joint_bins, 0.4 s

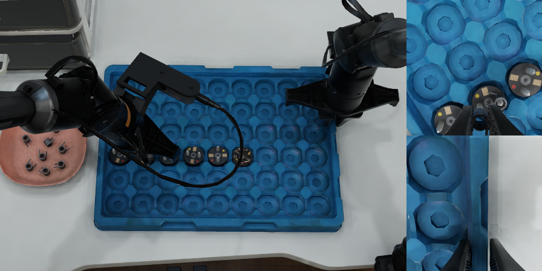R joints 10 106 -45 -3 31 20, 271 -249 30, 1 0 -100, -9 -100 0, 12. L joints -47 106 -50 11 27 -23, 242 56 69, 19 -12 -97, -56 -83 0, 10. Camera -160 -11 970, 40 -3 -91, -8 -100 0

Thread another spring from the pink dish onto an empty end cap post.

128 128 128 128 128 128 0 120 132 122 128 131 125 11
